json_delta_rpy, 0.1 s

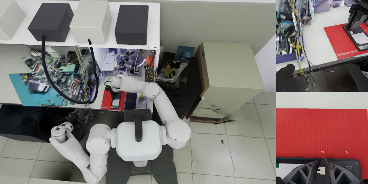R 447 215 34, 4 33 -94, 99 -13 0, 12. L 260 410 154, 76 -30 -58, -38 -92 -2, 82. Camera -175 -7 1257, 47 0 -88, -5 -100 -2

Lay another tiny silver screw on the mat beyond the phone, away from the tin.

{"right": {"position": {"x": 0.2, "y": -0.4, "z": 0.3}, "grip": 0.13}}
